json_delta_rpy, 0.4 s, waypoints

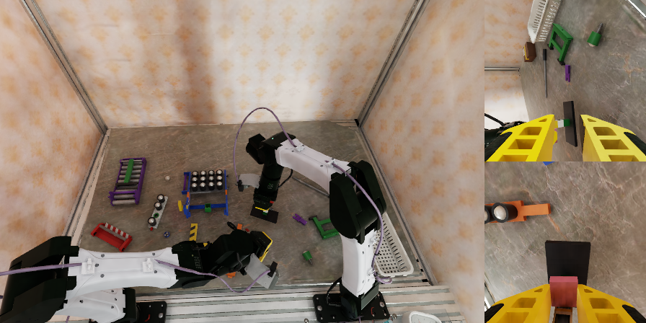R 290 -78 102, -18 15 -97, 93 -29 -22, 19. L 132 -70 154, 40 -74 -54, -46 35 -82, 21. Camera -119 16 833, 62 -4 -78, -5 -100 2

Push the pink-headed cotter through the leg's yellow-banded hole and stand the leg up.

{"right": {"position": {"x": 45.6, "y": 19.7, "z": -28.9}, "rotation": {"roll": -8.8, "pitch": -9.2, "yaw": 16.3}, "grip": 0.00}, "left": {"position": {"x": 10.7, "y": 51.9, "z": -3.7}, "rotation": {"roll": 3.0, "pitch": 12.5, "yaw": 20.6}}}
